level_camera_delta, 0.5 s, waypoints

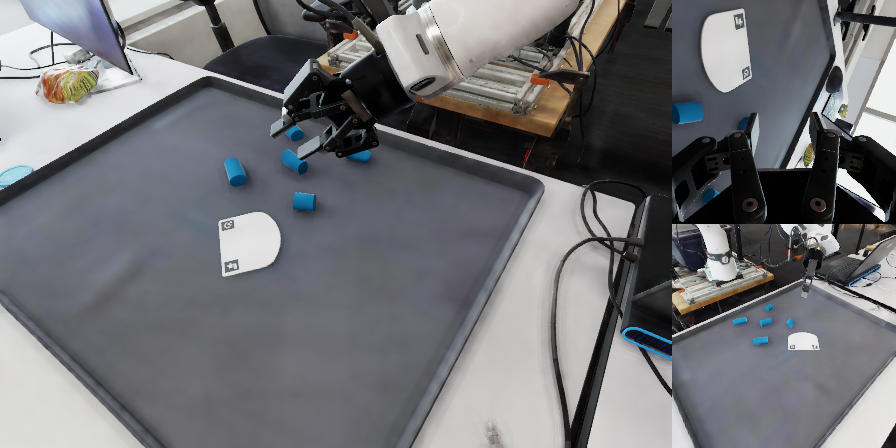R -77 304 449, -84 54 4, -54 -83 -15, 49. Camera 474, -5 72 70, 100 6 0

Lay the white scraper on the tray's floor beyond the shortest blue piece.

R502502502501500500499
